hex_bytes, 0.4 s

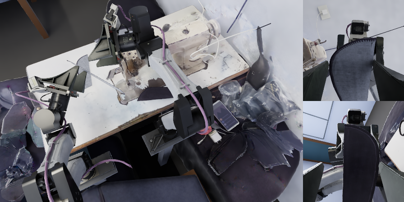R -189 520 413, -98 9 -18, 0 91 42, 87. L -254 552 388, 24 -36 90, -1 -93 -37, 69. Camera 857, 0 90 44, 100 1 0

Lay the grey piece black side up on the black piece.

80080080080080080000080180B80480780F8144AF
